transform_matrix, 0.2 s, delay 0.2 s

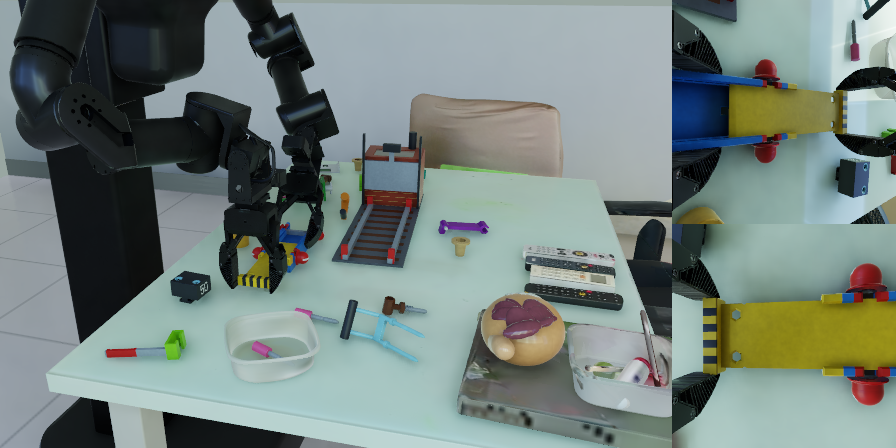R 211 -166 23, 0 -4 -100, 100 2 -1, 68. L 204 49 19, 2 -70 -71, -100 -4 0, 68. Camera 648 -1114 556, -26 89 -37, 96 28 0
right matrix: -0.021 1.000 -0.005 0.211 0.999 0.020 -0.040 -0.166 -0.040 -0.005 -0.999 0.023; gripper: 0.068
left matrix: 0.029 -0.999 0.023 0.204 -0.710 -0.036 -0.704 0.049 0.704 0.004 -0.710 0.019; gripper: 0.068

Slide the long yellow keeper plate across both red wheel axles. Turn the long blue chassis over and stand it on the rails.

right matrix: -0.021 1.000 -0.007 0.210 0.999 0.021 -0.039 -0.154 -0.039 -0.008 -0.999 0.024; gripper: 0.027
left matrix: 0.029 -0.999 0.022 0.204 -0.709 -0.036 -0.705 0.049 0.705 0.005 -0.709 0.019; gripper: 0.027
